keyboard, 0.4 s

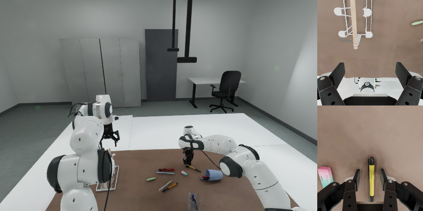R 250 962 1108, 4 99 -10, 64 6 77, 43. L -324 639 903, 5 99 -15, 99 -3 13, 88. Camera 976, 0 36 93, 100 0 0

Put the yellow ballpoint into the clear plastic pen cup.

R> d2 f1 s6 k3 j2 x40
